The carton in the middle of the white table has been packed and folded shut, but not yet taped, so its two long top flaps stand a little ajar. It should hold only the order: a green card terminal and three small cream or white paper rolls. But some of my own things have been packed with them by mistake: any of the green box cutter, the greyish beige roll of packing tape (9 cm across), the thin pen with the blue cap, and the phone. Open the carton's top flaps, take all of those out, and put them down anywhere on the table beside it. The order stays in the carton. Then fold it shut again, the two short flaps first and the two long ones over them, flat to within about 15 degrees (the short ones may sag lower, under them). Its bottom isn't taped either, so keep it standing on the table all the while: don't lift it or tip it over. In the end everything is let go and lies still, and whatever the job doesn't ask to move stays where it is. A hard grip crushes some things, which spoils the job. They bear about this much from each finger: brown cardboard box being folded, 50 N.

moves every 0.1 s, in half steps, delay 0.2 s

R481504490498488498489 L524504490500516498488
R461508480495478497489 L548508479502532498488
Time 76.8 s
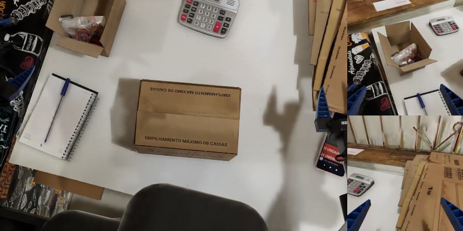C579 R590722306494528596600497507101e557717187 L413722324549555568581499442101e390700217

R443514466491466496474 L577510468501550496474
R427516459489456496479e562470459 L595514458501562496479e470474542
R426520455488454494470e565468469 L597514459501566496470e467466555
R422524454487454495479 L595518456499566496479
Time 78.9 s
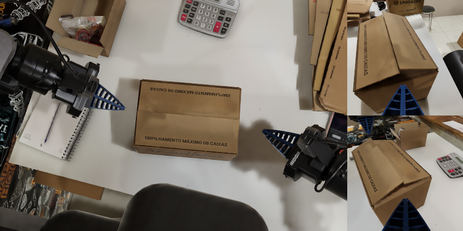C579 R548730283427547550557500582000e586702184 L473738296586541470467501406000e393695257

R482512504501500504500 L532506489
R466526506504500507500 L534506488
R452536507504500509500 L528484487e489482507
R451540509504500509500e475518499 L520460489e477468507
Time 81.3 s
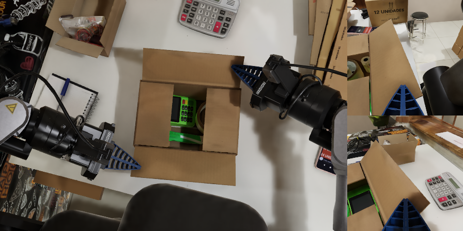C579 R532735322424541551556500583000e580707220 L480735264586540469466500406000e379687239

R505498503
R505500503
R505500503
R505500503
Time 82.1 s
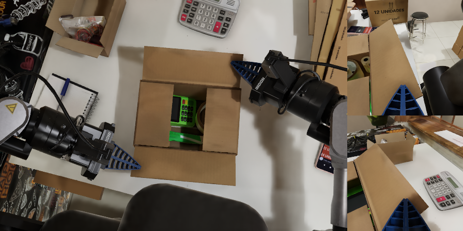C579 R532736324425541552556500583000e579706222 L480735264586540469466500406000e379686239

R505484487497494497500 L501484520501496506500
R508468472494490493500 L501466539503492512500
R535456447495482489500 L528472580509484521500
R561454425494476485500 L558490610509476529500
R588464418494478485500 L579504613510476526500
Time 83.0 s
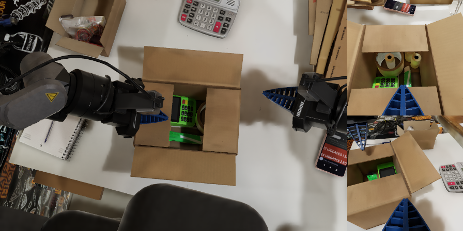C579 R550724302421553530535499594000e595694217 L497735293577563493492499400000e389685262

R549494456496490493500 L566548493
R524496480 L552544494
R509500494 L548542495
Re515470494 L534508496
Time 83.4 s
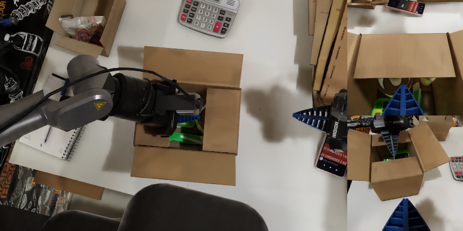C579 R563722290421558520525500597000e603683213 L514746294577564494493500400000e403696268

Re519462494 L522472497
R505506497 L523438501
L527420502
L546422502
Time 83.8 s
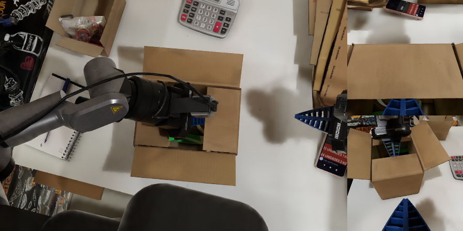C579 R563722290421559520524500597000e606679212 L520745293576564494493498400000e409698270

Re518462496 L561434498
Re518456496 L580458492e576506526
R505506497 L588484492e586514517
L576506493
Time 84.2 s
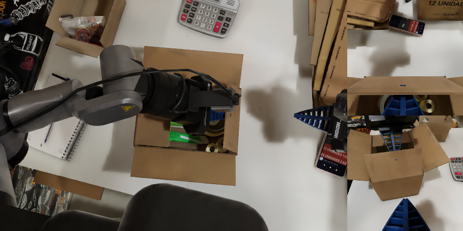C579 R563721290421558520524500597000e607677212 L531732293577564494493499400000e417695276

L560520494
Re510472498 L532516497
Re510474498 L510504498
R503504497 L480490502
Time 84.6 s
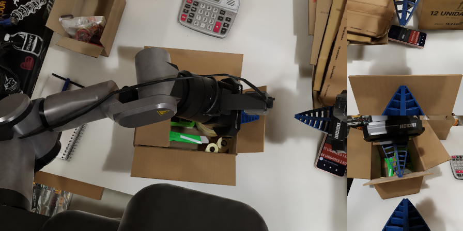C579 R563721290421558520524500597000e608675212 L545733292577564494493499400000e430698278

L458478503
R474496502500500498500 L416470511
R448492504499500494500 L388464511
R404490503498498490500e506478507 L370480515502500498500
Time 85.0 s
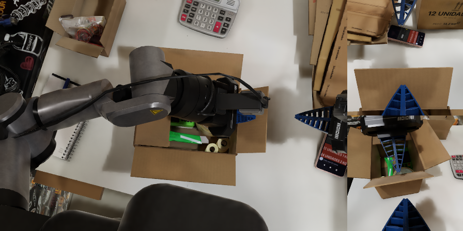C579 R561721290422559520525500597000e609672212 L537728292577563493492499400000e422696277

R374490506498498490500e501484522 L363496513501500496500e381490439
R357506504499496494500 L358506514499498496500e387488425
R353522505 L359506512499498494500
R361550501 L359508514497496495500
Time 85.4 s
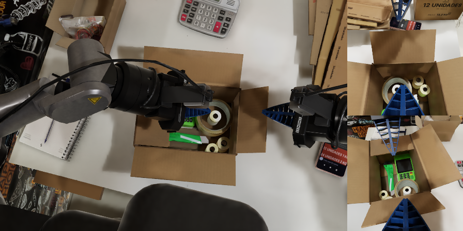C579 R542721292426564520527501596000e608671215 L513725294579561493491501400000e403692270

R373572500 L361508513497496497500
R387582497e447574539 L359508514497496497500
R395580497e442572532 L359508512497498495500
R415568497 L361508513497496495500
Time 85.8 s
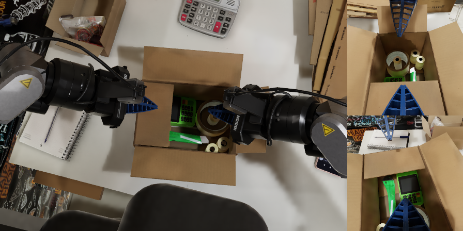C579 R516732295427565520526499597000e601681224 L485725296582557493491501400000e385686254

R433558493 L367506512497496497500
R446548496 L399504509
R450546495 L428502508500498498500
R464510496 L464500504
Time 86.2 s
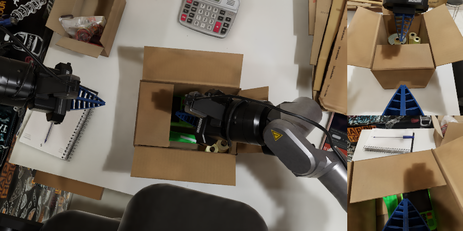C579 R500745296426564520525500597000e591692229 L458726298584554493492500400000e378682243

R478478495 L488502501
R479442499 Le489474507
R475424498 Le489470507
R455424502 L497504497
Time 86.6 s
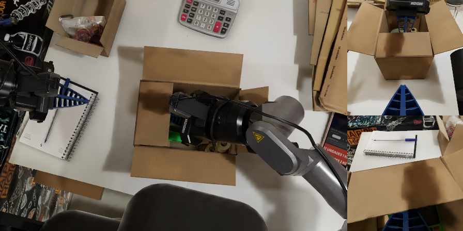C579 R493745295426564519526501597000e587694233 L452726299585553494493501400000e376680242

R439438502e470496542
R418464500e450512542
R408484500
R421510495 Le494476508
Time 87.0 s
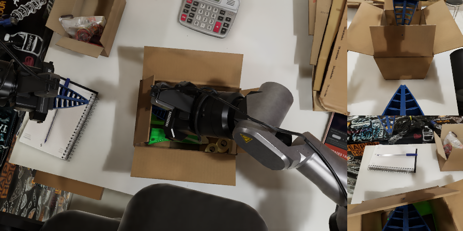C579 R483731297426565520526500596000e583692240 L452727298585553493492500400000e375677242

R437524494 Le494476508
R468522493
R488510492
R499506496
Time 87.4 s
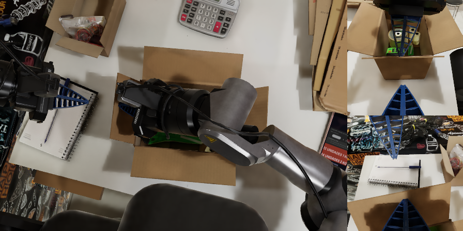C579 R469732298426564520526500597000e573695245 L452727298584553493492500400000e375675243

R501504494
R501504494
R501504494
R501504496
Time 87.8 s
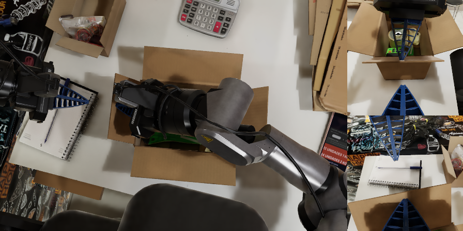C579 R468732298426564519526500597000e572695246 L452727299585553493492500400000e375675243

R502504498
R500502498
hold
R520496498498494492500
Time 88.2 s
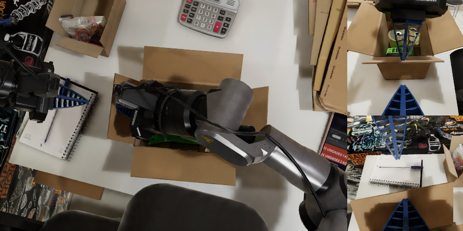C579 R468733297426564519525500597000e573694246 L452727299585553493492500400000e374674243

R540492497499488486500
R576484501498482474514
R602482499495476462507
R614490505498484455517
R615502502498492453513
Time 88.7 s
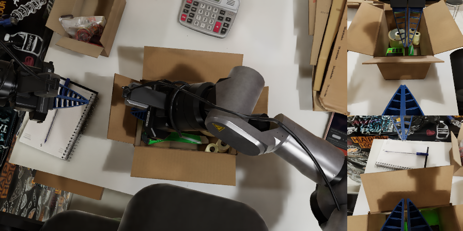C579 R480732295435575508513501599006e576687250 L452727299585553493492500400000e374674243

R612514495496496456527
R606518496498500457519
R579516496498500466518e515444513
R554510496499500476510e511444514
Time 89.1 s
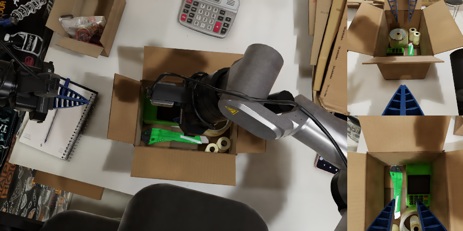C579 R503733294462593502508501600034e581675254 L452727299585553493492500400000e374674243

R531504503501500487505
R508500500
hold
hold
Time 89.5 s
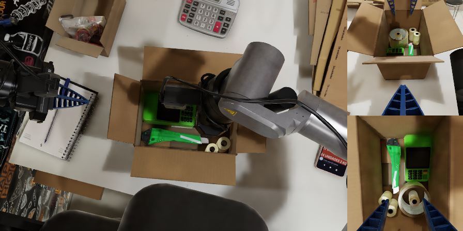C579 R513735294476597502508500600048e583667256 L452727299585553493492500400000e374674243

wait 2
R511520495495502495494
R523540491491504490494
R543576482483506481482
R556602475476508475485e471508517
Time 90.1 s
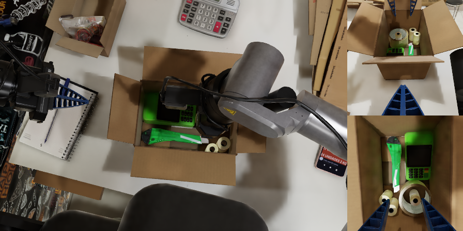C579 R515738293478598500509502600044e582668256 L452727299585553493492500400000e374674243

R542608476481506480488e471510515
R526598488491502486495
R510576490495500495500
R500556490
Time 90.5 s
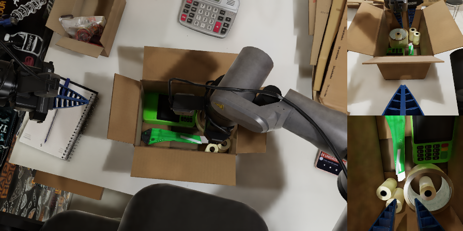C579 R523757290491599489514512598025e578671258 L452727299585553493492500400000e374674243

R497542495e487506505
R497536495e487500507
R504518499
R502506500
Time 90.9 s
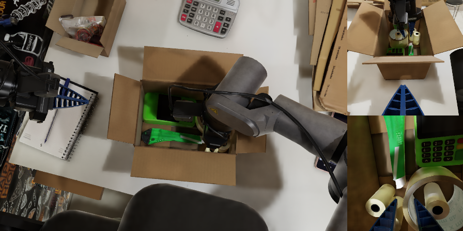C579 R523768288492599487515514598024e575675258 L452727299585553493492500400000e374674243

hold
hold
R500502500500500500477
R500502500500500500477
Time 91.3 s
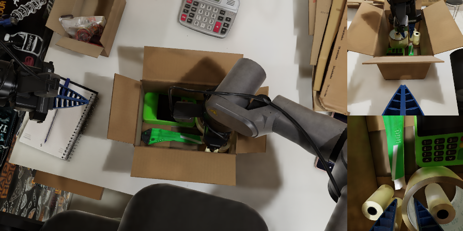C579 R524770288492599487514514598024e574675259 L452727299585553493492500400000e374674243

R500502498500500498488
R500502498500500498488
R500502498500500500488
R498474498504500499490
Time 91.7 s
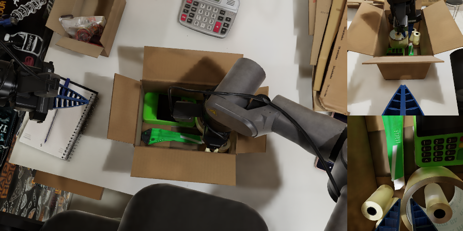C579 R524770288493599487515514598013e574674259 L452727299585553493492500400000e374674243

R496448501510500498490
R492408502515498501489
R491380504517498502489
R493360504515498505489
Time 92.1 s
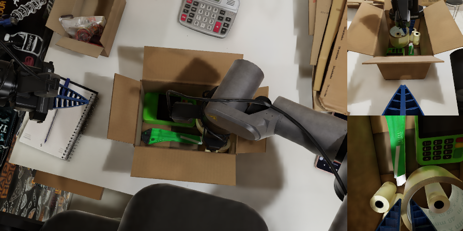C579 R523763287494599491515510598012e577670259 L452727299585553493492500400000e374674243

R494350501513498505490e533400492
R501350506510500506490e530396487
R508352508508500508490
R509384510508500506490
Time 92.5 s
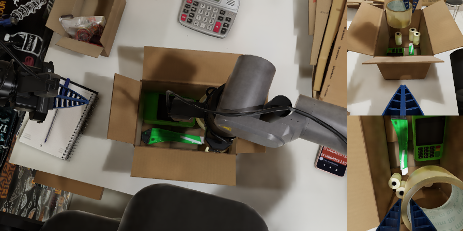C579 R522731286490599499515503599012e585653257 L452727299585553493492500400000e374674243

R506416509505500505490
R503458503e504460491
R501484506e499472496
R503498503
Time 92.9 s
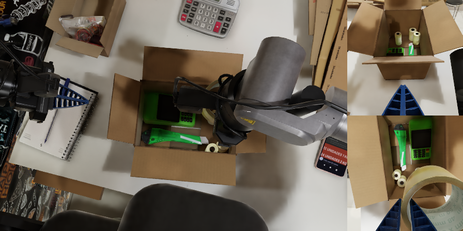C579 R523715287486599501515501599012e588643254 L452727299585553493492500400000e374674243

R500498502
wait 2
R518498488502498498490
R537498473
R571498451499498496490
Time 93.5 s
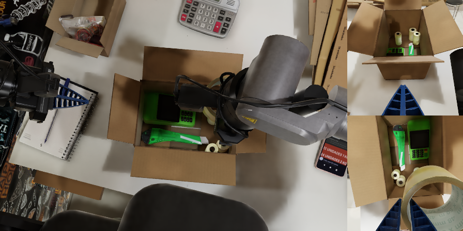C579 R524714287486599502515500599012e589639252 L452727299585553493492500400000e374674243

R596498433499498496490e566468413
R608498426499498494490e568466392
R612496423498500492490
R611500421499500494490
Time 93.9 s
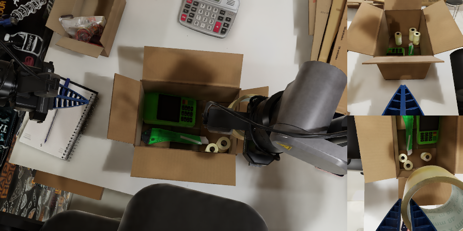C579 R542713274489599501511500599012e601635235 L452727299585553493492500400000e374674243

R613502421499498494490
R602532427
R591562432499500496490
R556600450
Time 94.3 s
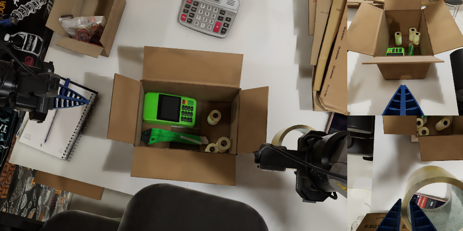C579 R562714261493600502509499600012e609632214 L452727299585553493492500400000e374674243

R526626471
R503638479494498501490
R500638482494498499490
R496634484
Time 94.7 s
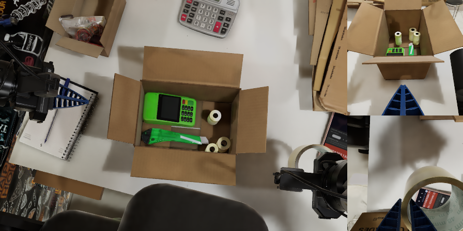C579 R573738255495600503508497600011e611637208 L452727299585553493492500400000e374674243

R496632484
R497602486e499574523
R497572486e498560509
R496548493
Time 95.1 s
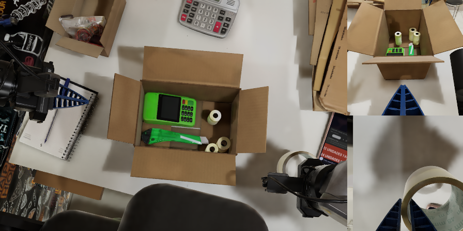C579 R573760254496600502507499600011e611648216 L452727299585553493492500400000e374674243

R496536493
R499520496498500500520
R499508496498500500520
R500502498500500500515
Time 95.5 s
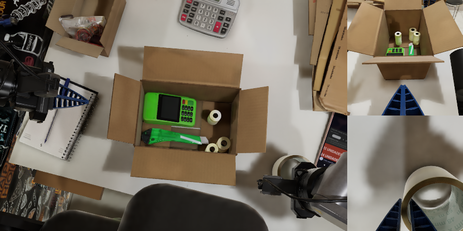C579 R573770253495600501507500600013e611656218 L452727299585553493492500400000e374674243

hold
R497502497
R499502496
hold
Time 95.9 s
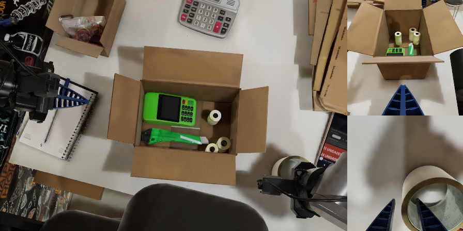C579 R573770253495600501507500600030e611656218 L452727299585553493492500400000e374674243

hold
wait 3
R500474500
R500448500
R500406508501500504500
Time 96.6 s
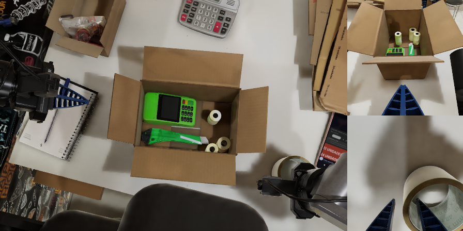C579 R573770252495600500507500600030e611655217 L452727299585553493492500400000e374674243

R496376509502500508500
R493360516506498515514
R489356513507496523514
R474364531507498521517
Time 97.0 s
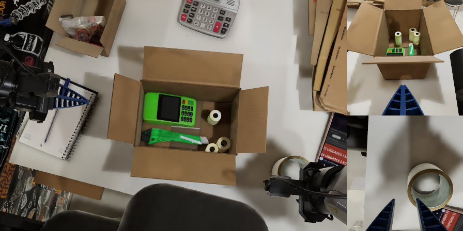C579 R571750251489599498507502600034e612644211 L452727299585553493492500400000e374674243

R455376545506498519510
R427416574507496511507
R410454592504496501500
R391480597502492498500
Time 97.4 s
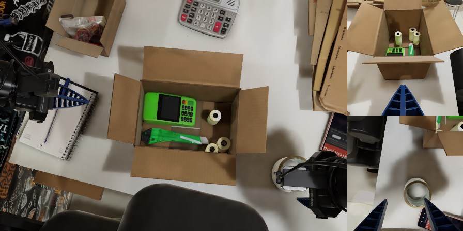C579 R561723259474597500506501600054e610635209 L452727299585553493492500400000e374674243

R391490599503492495500e461564652
R388502595503492495500e439562647
R386510592500496498500
R401550570493496495500
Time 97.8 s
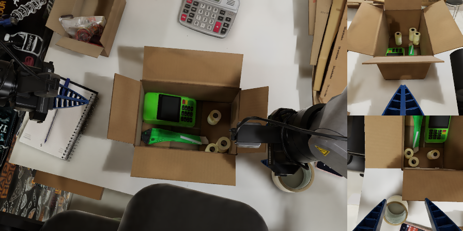C579 R542721276477597500503500600055e604643232 L452727299585553493492500400000e374674243

R414586553490496494500
R437614522485498495500
R452624505484500500500
R470602496487500499500
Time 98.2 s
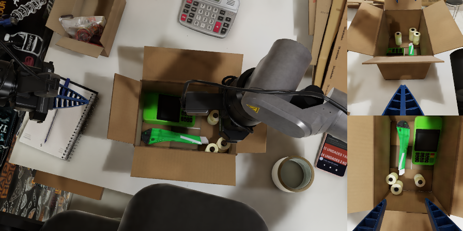C579 R523733290480598495500505600055e588654254 L452727299585553493492500400000e374674243

R479572497491500498500e461530519
R488534501e478508511
R498508500
R499498504
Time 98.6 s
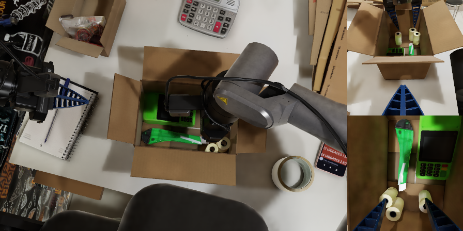C579 R517752290481597487500513599055e578664260 L452727299585553493492500400000e374674243

hold
hold
hold
hold
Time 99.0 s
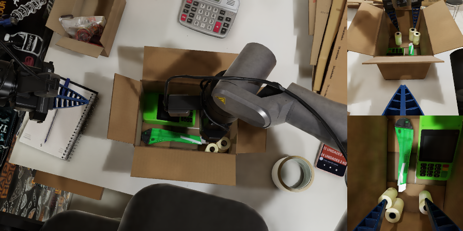C579 R517752290481597487501513599055e577665260 L452727299585553493492500400000e374674243

R498522498499500496500
R497544497500502492500
R495574489499502488500
R493594487497500488500
R494582485496500493500
R497562488
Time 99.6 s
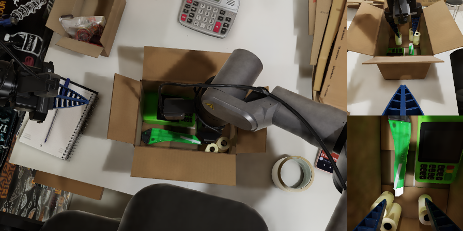C579 R516763290487598488502512599055e573669261 L452727299585553493492500400000e374674243

R499542496
R499532496
R500528498
R502528498
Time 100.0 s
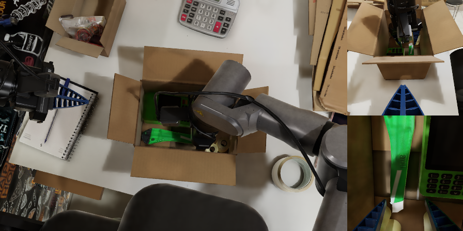C579 R515774289489599487502513599055e567676261 L452727299585553493492500400000e374674243

R502518498
R502506498
hold
hold
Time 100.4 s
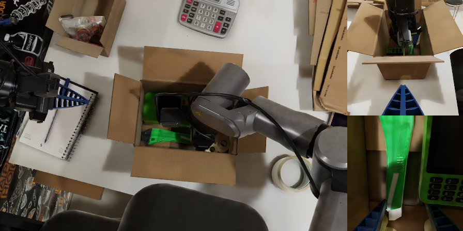C579 R515778289489599487502513599055e566678261 L452727299585553493492500400000e374674243

R500502498500500500460
R500502498500500500460
R500502498500500500460
R500500500500500500478
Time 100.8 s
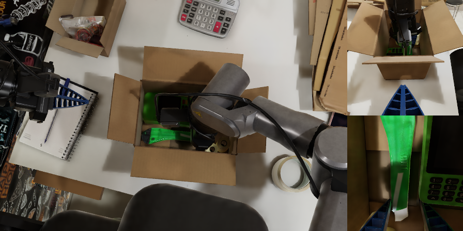C579 R515778289489599487502513599032e566678261 L452727299585553493492500400000e374674243

R500500500500500500478
R500500500500500500478
R502480500
R504460499
R507430505
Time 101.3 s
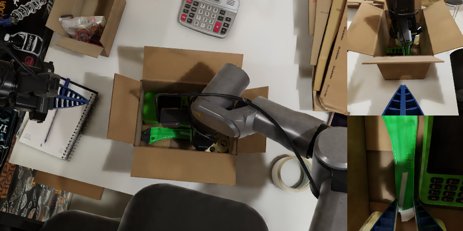C579 R515778288489599487502514599023e567677261 L452727299585553493492500400000e374674243

R508414506
R509394510504500501490
R510382510507500503490
R511372512511500504490
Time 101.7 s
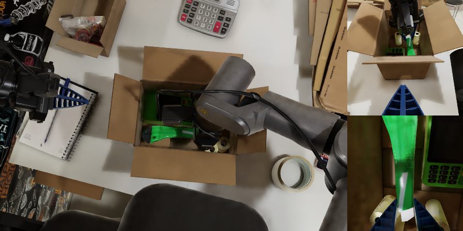C579 R517764288489598486503514599023e572670261 L452727299585553493492500400000e374674243

R511366512515500503490
R509366512515498503490
R509370512515498503490
R507402511513500503490
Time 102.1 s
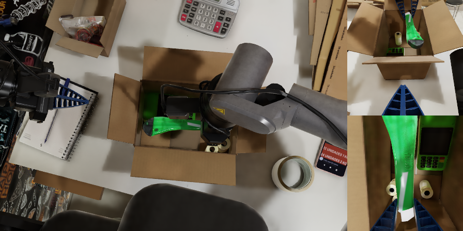C579 R519739288487599493503508600023e580655260 L452727299585553493492500400000e374674243

R506430509511500502490e511438487
R505464505e503456493
R504486507
hold
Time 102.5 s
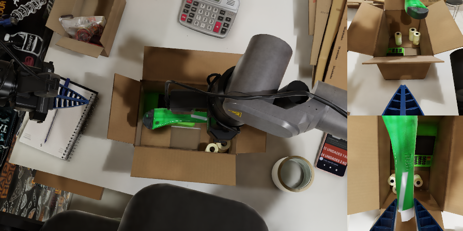C579 R520721290486599500502501600022e584644257 L452727299585553493492500400000e374674243

hold
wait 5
R524496499500514500490
R547496500500528500490
R580496498500544500490
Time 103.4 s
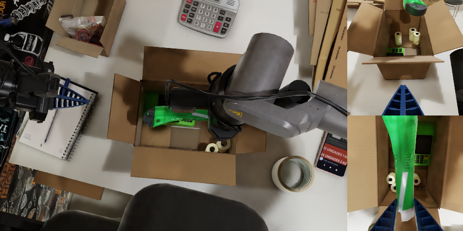C579 R521720290486599501504500600022e586642256 L452727299585553493492500400000e374674243

R600496496500556500490
R610494496500562500490e558476429
R605494494498562500490e550476431
R608494496500562498490
